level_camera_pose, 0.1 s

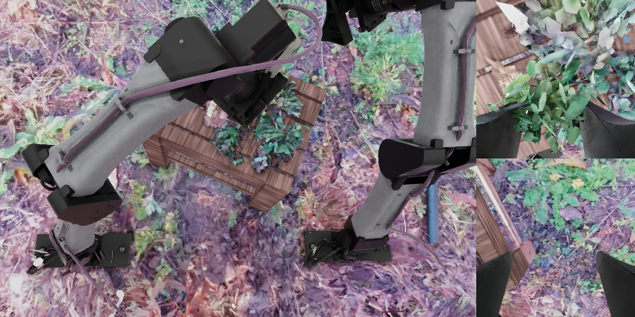R 227 558 433, -49 75 44, 73 9 68, 87. L 38 574 264, 32 89 33, 72 0 -69, 52. Camera 850, 6 96 27, 100 -6 0
R557640358451575544573509568087 L509644316532589533572500431052

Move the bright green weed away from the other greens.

R557639358451575544573509568087 L509642316533588535572501431012
